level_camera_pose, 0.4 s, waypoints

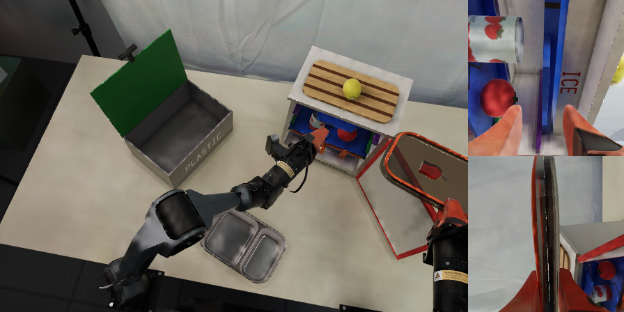R 395 596 173, 34 22 92, -7 98 -21, 14. L 223 760 414, 72 -1 70, -2 -100 0, 31. Camera 970, 0 90 43, 100 0 0
R599649293534522592493598479014 L556690354572499570498400500031

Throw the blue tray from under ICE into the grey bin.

R599649293534522592493598479000 L559690357572499570499400500032
